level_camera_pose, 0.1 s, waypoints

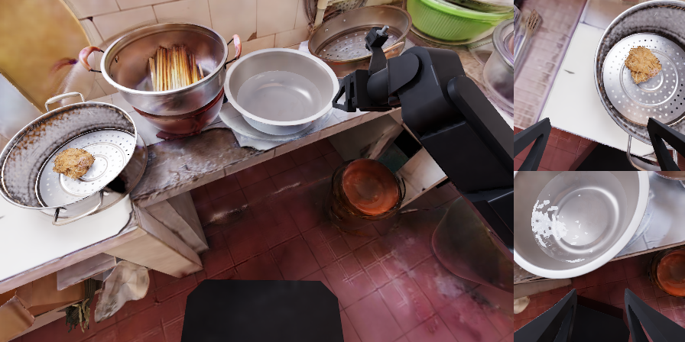R 195 353 378, -30 82 48, 95 21 22, 49. L -472 330 151, -36 85 39, 74 1 67, 99. Base. Camera 520, 0 86 50, 100 0 0
R549588344470582548595521522049 L382583288464585539574501567099 B500500500

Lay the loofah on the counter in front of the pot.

R549588344471582549595521522050 L382583288465585539574500567099 B513494497
